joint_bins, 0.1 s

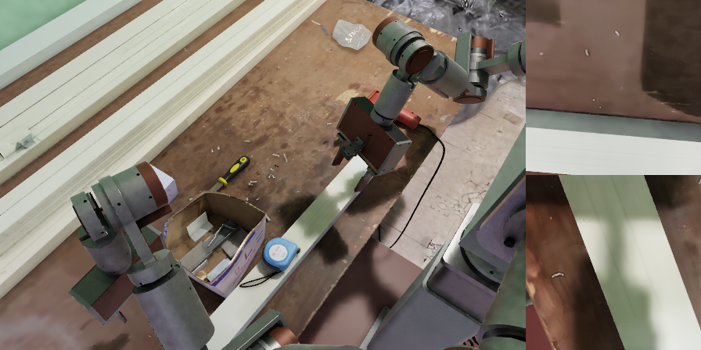R joints 133 -87 -130 -103 45 111 -5, 319 -49 126, 9 34 -94, 91 -40 -5, 78. L joints -116 -86 104 -108 -10 131 -21, 478 439 149, 2 2 -100, 4 -100 -2, 84. Camera 141 504 914, 35 -45 -82, -79 -61 0

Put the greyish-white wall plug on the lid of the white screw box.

125 137 133 114 129 139 131 231 128 128 128 128 128 128 128 255
